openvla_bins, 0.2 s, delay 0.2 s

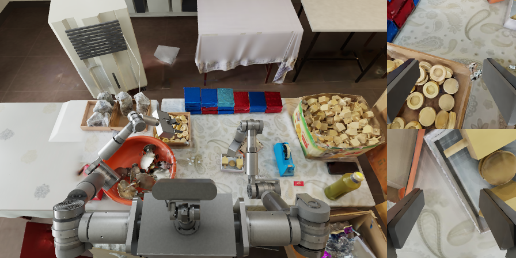R 245 134 1380, 2 50 86, -55 73 -41, 46. L -83 -6 1342, 69 18 70, 31 81 -51, 51. Camera 1306, -2 -53 -85

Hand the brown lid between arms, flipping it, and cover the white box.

136 123 133 127 143 151 145 128 128 128 128 128 128 159
